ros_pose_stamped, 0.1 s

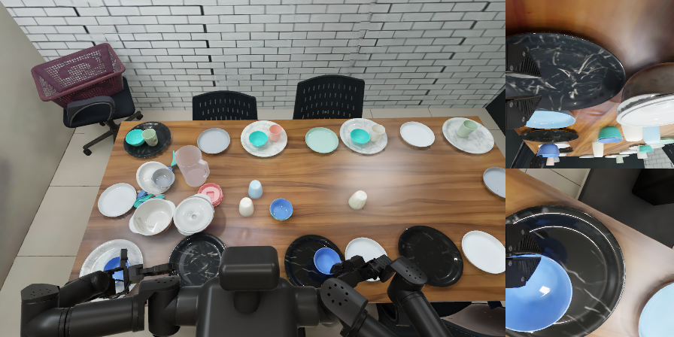R 157 -351 94, 10 32 -94, 90 38 23, 4. L 190 333 78, 27 -84 -47, 7 -48 88, 23. Camera -89 -24 1273, 55 0 -84, -1 -100 -1
right_pose: {position: {x: 0.1566, y: -0.3509, z: 0.0940}, orientation: {x: -0.532, y: -0.829, z: -0.167, w: 0.044}}
right_gripper: {position: 0.0038}
left_pose: {position: {x: 0.1898, y: 0.3332, z: 0.0785}, orientation: {x: 0.853, y: 0.097, z: 0.100, w: 0.503}}
left_gripper: {position: 0.0232}

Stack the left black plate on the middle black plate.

right_pose: {position: {x: 0.1568, y: -0.3511, z: 0.0941}, orientation: {x: -0.532, y: -0.829, z: -0.167, w: 0.045}}
right_gripper: {position: 0.0000}
left_pose: {position: {x: 0.1637, y: 0.3767, z: 0.0679}, orientation: {x: 0.868, y: 0.169, z: 0.091, w: 0.457}}
left_gripper: {position: 0.0236}
